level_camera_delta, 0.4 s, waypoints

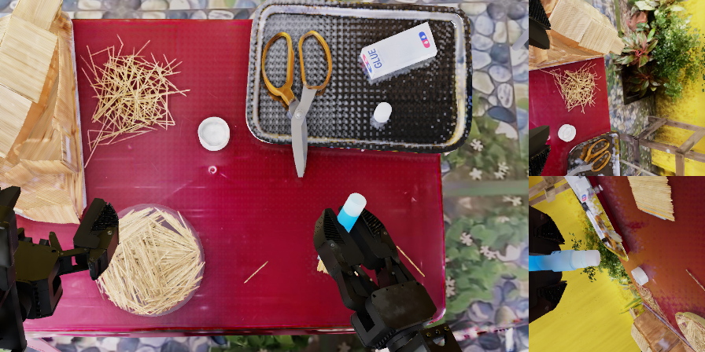R 91 978 178, -41 26 87, -83 -50 -25, 15. L -224 873 190, 12 61 78, 99 -1 -15, 82. Camera 1108, 0 97 23, 100 0 0

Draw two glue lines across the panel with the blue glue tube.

R445484549464519583485
